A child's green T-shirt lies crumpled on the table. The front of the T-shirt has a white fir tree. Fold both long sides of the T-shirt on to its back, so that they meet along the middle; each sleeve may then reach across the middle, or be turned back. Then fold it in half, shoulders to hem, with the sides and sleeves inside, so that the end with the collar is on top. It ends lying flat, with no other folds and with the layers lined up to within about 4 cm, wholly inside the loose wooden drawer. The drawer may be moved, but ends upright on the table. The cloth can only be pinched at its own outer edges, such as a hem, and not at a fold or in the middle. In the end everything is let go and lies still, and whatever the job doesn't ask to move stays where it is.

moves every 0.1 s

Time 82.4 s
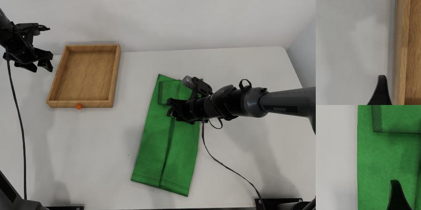C560 R505645324448582524582556484031 L396631363499599515600501500050

R497479499502498501500 L500500501
R499467492502495500500
R501464488501494499500
R498472477502487496500
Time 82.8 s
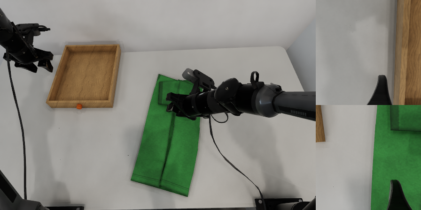C560 R505635322447581525582557490031 L396631363499599515600501500050

R496479468503482494500 L500498501
R493489463504478493500 L500498501
R493498462504477492500 L500498501
R495504461504477492500
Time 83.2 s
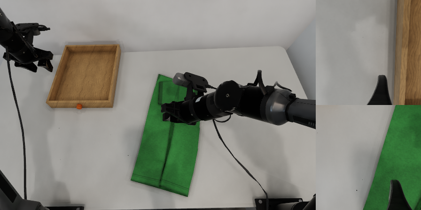C560 R502630312447583518585552512031 L396631363499599515600501500050

R498507461504477492500
R500507461505476491500
R501507462505476491500
R503507462505476491500
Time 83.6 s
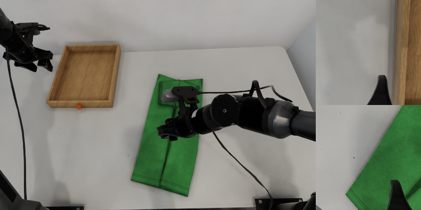C560 R500630301450586510582544537031 L396631363499599515600501500050

R504507463506476492500
R506507465506477492500
R507507466506477492500
R508507467506477492500
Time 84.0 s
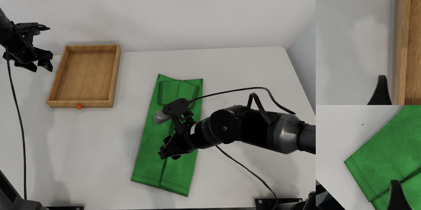C560 R500630290454588505572535560031 L396631363499599515600501500050

R510507467506476492500
R512507469507476492500
R513507470507476492500
R513507472507477492500
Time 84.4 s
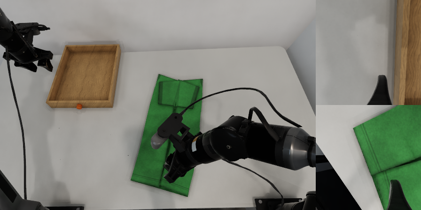C560 R502631281458591501556524579031 L396631363499599515600501500050

R514507473507477492500
R512506481505484493500
R512506484504485494500
R512506485504486494500
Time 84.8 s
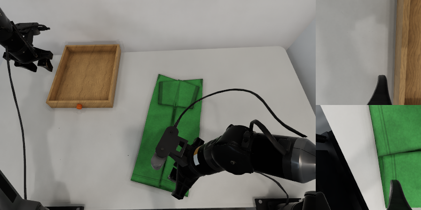C560 R504631275463593500541516590031 L396631363499599515600501500050

R512506484504486494500
R511506488503490495500
R510506490502492496500
R510506491502492496500
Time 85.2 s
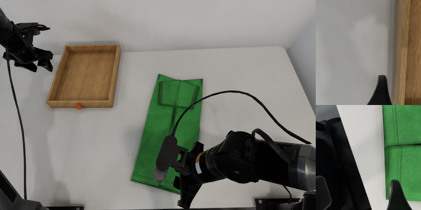C560 R505631271465594500531512594031 L396631363499599515600501500050

R510505490503491495500
R511505490503490495500
R511506490503490495500
R510506492502493496500
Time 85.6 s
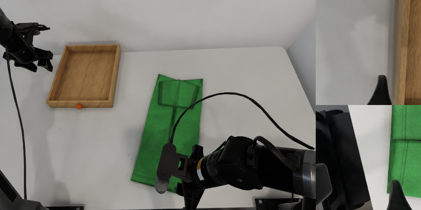C560 R506631269467594500522507597031 L396631363499599515600501500050

R509506495501496496500
R508505497500498497500
R507505498499499497500
R507505498
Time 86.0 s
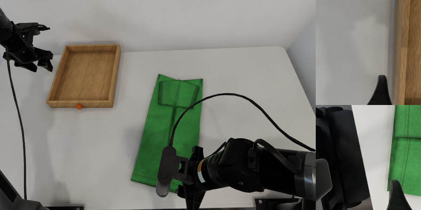C560 R507632268468595500520506598031 L396631363499599515600501500050

R506505497
R505504498
R503503499
R502502500
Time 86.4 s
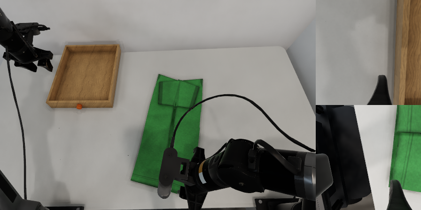C560 R508632268469595499520507598031 L396631363499599515600501500050

hold
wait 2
R496513499 L501515503
R493525499 L503529505
R489531500 L504538507
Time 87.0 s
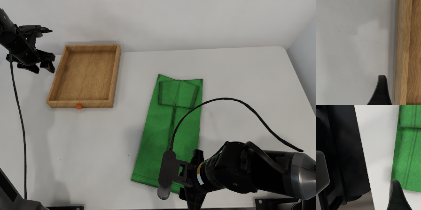C560 R508638267472596499519507598031 L396636364499599515600501499050

R488522500501500502500 L503531506
R488518501501500503500 L502525505
R489517501501500503500 L501520504
R490518501 L500519504
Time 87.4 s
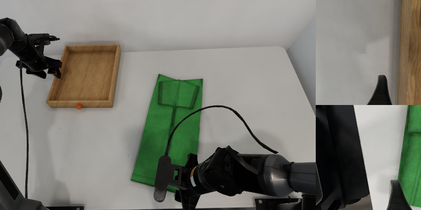C560 R506645267472596498517507598031 L397644365499599514600501499050

R491516501 L500518503
R493510502 L500513502
R494508502 L500512502
R495507502 L501511502
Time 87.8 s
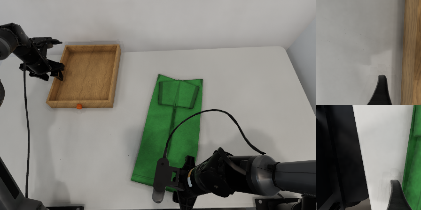C560 R505649267471596498517507598031 L397647365499599515600501499050

R495507502 L501511501
R496507502 L500512500
R496507502 L500512500
R496507502 L500511501
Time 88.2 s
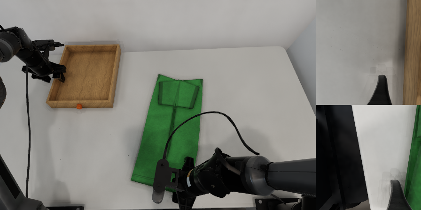C560 R505651266471596498517507598031 L397650365499599515600501499050

R496504502501501502469 L500508501501499500460
R497503502501501501469 L500505501501499500460
R499503502501502500483 L500504500501499500465
R498503502501502500488 L500503500501499500484
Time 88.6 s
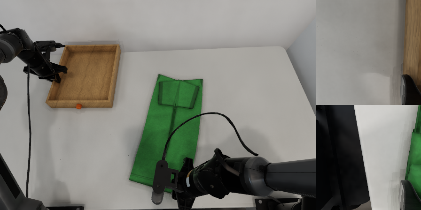C560 R504651266470595498517507598013 L398651366499599515600501498008

R498503503501502501488 L499503500501498500493
R498503503501501501488 L498503500501498500493
R499502503 L498503500501498500493
R499502502 L499503500
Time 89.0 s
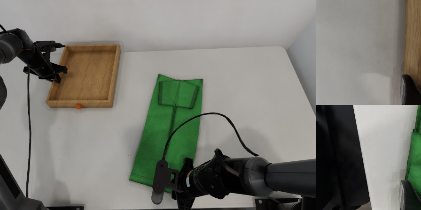C560 R504652266470595498517507598013 L398651366499599515600501498008

R499502502 L499503500
R499502502 L499503500
R499502502 L499503500
R499502502 L500502500
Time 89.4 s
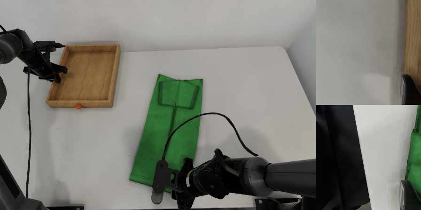C560 R504652266469595498517507598013 L398651366499599516600501499008

R499502502 L500502500
R499502502 L500502500
R500502502 L500502500
R500502502 L500502500
R500502501 L500502500
R500502502 L500502500
R500502501 L500502500
R500502501 L500502500
R501488506 L502499491500500499493
R502473510 L504495483
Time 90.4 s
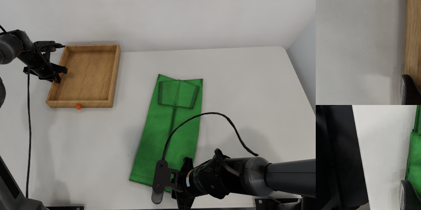C560 R504651267469595499517506598012 L398651365498599517600502499008

R502469511 L505494480499501499493
R500461514 L506494476498503499493
R500457516 L507494473497505500493
R500459516500501501490 L507494474497506500493
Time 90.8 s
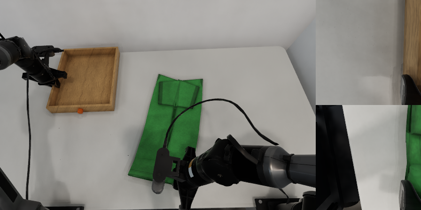C560 R505641271470595499517507598012 L399651359498598518600501502008

R501458517501501500490 L508494473497507500493
R502457519502501500490 L508494471497508500493
R503460518 L507494473497508500493
R504460520503501500490 L507494471497508500493
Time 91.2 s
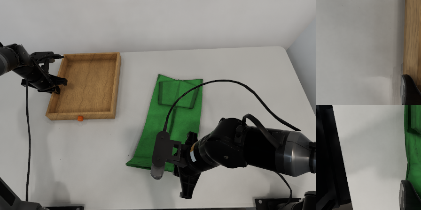C560 R505630277471596500518505598012 L400651352498598518600501501008

R505458522504501500490 L508494469498509500493
R504461521504501500490 L508494471498509500493
R505460523505501500490 L508494470498509500493
R506460525505500500490 L509494469498509500493
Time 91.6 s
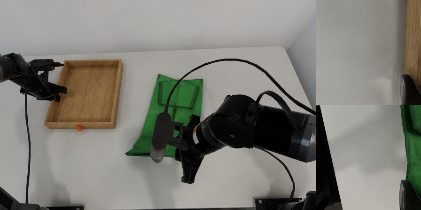C560 R506619284472596504519502598012 L402651343499598518600501499008

R506462524505500500490 L508494471498508500493
R507461525506499500490 L508494470498508500493
R507459526507500499490 L509494469498508500493
R507462524507500499490 L508494470498509500493
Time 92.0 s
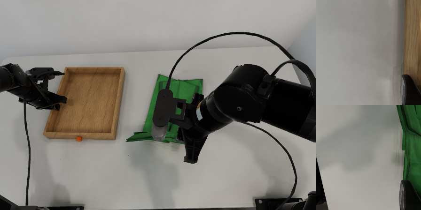C560 R507609293472596509519496598012 L404651335499598518600501496008

R508463525509500499490 L509494470498509500493
R509463528511500498490 L509494468498509500493
R509466526510500498490 L508494471498508500493
R509467529511500498490 L509494470499509500493
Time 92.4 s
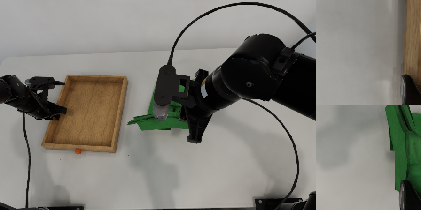C560 R509599301473595519518486597012 L406651325500599517600501493008

R510468532513500497490 L509494469499508500493
R509470530512500498490 L508494471499508500493
R510470532512501498490 L508494471499508500493
R510471532512501498490 L508494471499508500493
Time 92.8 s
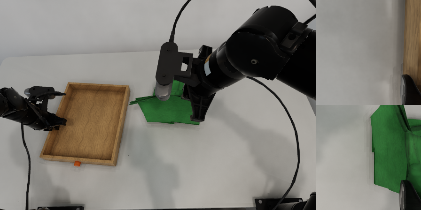C560 R510592312475592530517474595012 L409651316500599517600501491008

R510472530511501498490 L508495473499508500493
R508478520508500499490 L506494482499507500493
R507481517506500499490 L506494485500507500493
R507482515505501499490 L505494486500507500493
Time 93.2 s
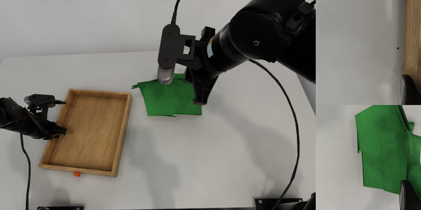C560 R512588319477590537516466593012 L410651310501599516599501489008

R507481515505501499490 L505494487500507500493
R507482513504501500490 L505494489500507500493
R506483511504501500490 L504494491500506500493
R506485509504501500490 L504494492500506500493
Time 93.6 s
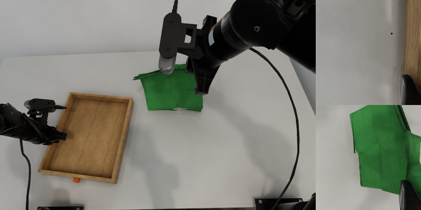C560 R512585323477589540516463592012 L411651306501599516599501488008

R505485508503501500490 L503494493500506500493
R506485508503501500490 L503494493500506500493
R506485508503501500490 L503494493500506500493
R505487506503501500490 L503494495500506500493
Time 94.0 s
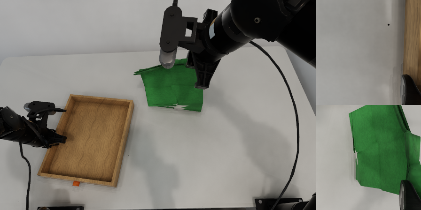C560 R513584325478588541515462591012 L412651304501599516599501487008

R505488504 L503494497500506500493
R505489502 L503494499500506500493
R504489501 L502494499500506500493
R504489501 L502494499500506500493
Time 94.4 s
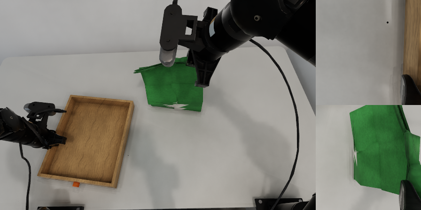C560 R513583326478588542515461591012 L412651304501599516599501486008

R504490501 L502494500500506500493
R504492500 L502494500500504500493
R503494500 L501495501
R502495499 L501496502
